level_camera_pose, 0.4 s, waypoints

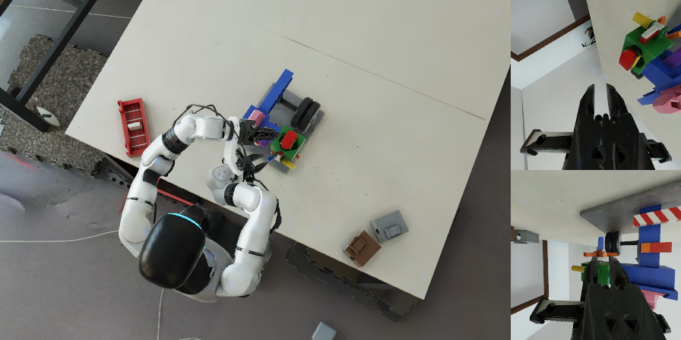R 22 1286 334, 71 56 44, -51 -3 86, 20. L 49 1119 358, 91 41 6, -40 83 38, 20. Camera 1398, 0 97 23, 100 0 0
R505822333571556544449497586020 L512780339591541506460583538020

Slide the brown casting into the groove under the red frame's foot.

R505823332571557543450498586025
